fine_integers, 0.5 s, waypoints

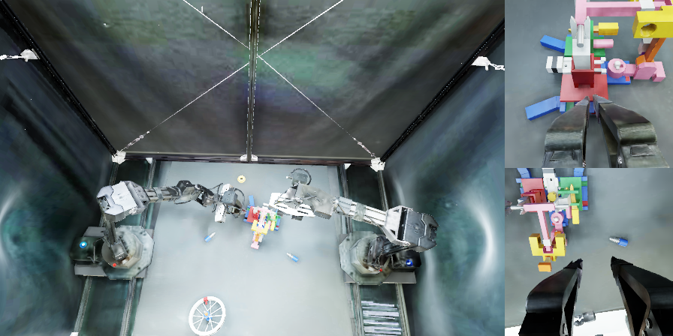R 104 -139 235, 1 2 -100, -24 -97 -2, 27. L 167 18 74, -15 -83 -54, -98 18 -1, 3. Camera -202 5 1269, 43 -2 -90, 2 -100 3
10362,-13948,23484,-30975,3772,-154,2687,16681,1800,7395,14421,-17425,7953,269

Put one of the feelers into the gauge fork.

9621,-16963,21284,-31228,3817,-35,2754,16093,6290,8395,18176,-16752,9033,3819
